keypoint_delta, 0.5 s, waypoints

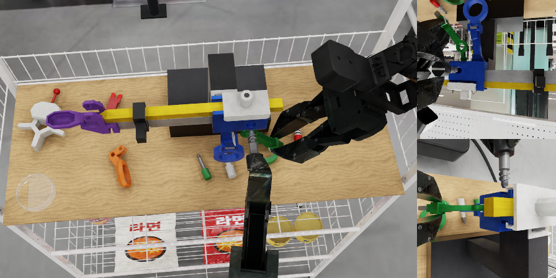R 108 681 317, -63 78 -5, -7 0 100, 18. L 64 585 239, 11 1 99, -2 -100 1, 21. Camera 774, 0 90 43, 100 0 0

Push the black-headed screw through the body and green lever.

R497489502501500516503500481 L500501500500520500499478500
